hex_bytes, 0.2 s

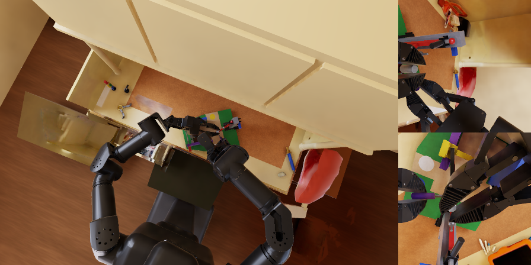R 126 1001 68, 20 89 42, 74 -42 52, 10. L 91 965 117, 95 27 -17, -17 0 -98, 12. Camera 1126, 0 99 12, 100 0 0

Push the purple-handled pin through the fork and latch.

8048087F7800800800FFF800800800800800800FFF
